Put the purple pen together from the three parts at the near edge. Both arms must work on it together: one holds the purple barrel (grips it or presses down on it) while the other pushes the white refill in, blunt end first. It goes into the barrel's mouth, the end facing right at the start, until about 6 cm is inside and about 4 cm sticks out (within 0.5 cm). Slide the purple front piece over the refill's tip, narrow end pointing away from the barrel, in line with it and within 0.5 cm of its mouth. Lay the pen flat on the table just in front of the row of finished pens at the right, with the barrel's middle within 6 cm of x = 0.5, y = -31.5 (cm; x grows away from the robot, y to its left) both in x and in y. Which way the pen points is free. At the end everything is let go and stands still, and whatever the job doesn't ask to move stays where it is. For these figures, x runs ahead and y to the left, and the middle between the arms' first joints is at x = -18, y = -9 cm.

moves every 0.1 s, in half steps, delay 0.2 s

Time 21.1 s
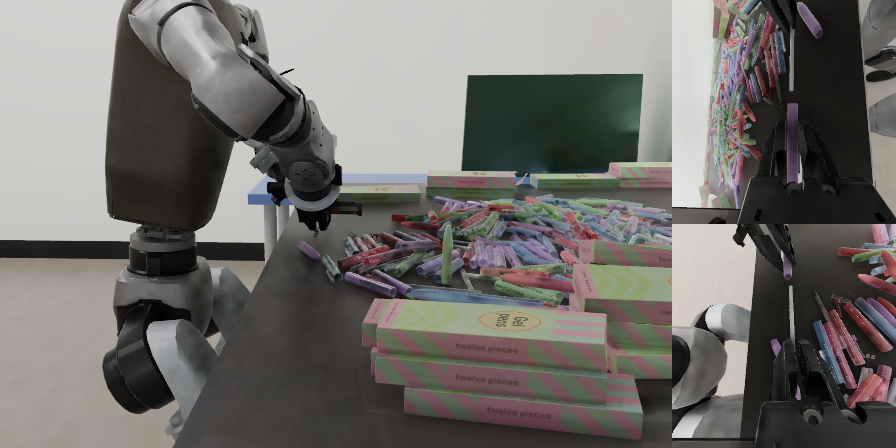C512 R494560502508562578600500491005e480509428 L493557530552558437430571508011e463492581

R499498511
R500498508
R500498506
R499498504
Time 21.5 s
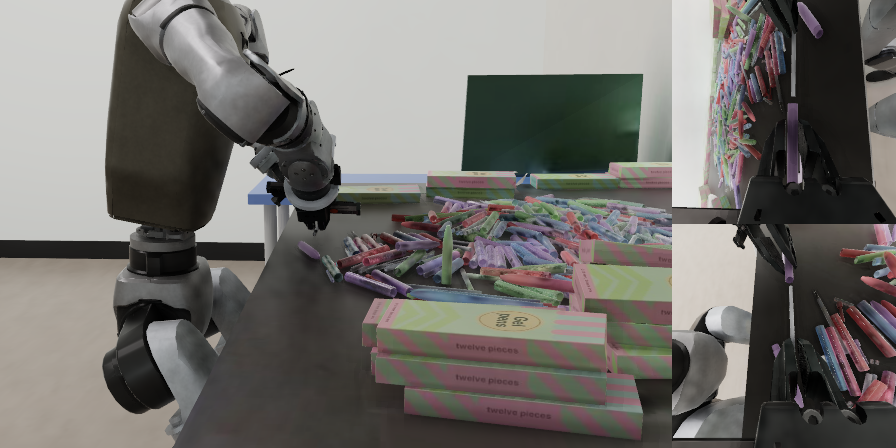C512 R493561504507562578600500491005e481510429 L493557530552558437430571508011e463492581

hold
hold
R500496502
R500496502
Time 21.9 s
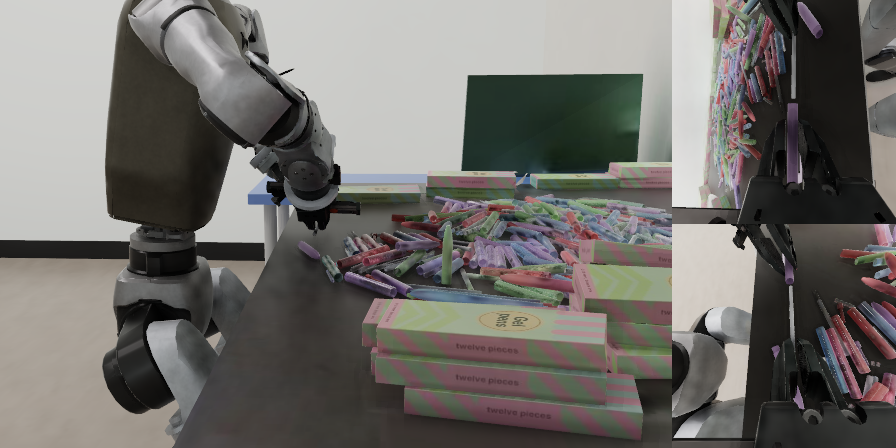C512 R493561504507562578600500491005e482510429 L493557530552558437430571508011e463492581

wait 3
R499496504
R500494506
R500496508
R502496508
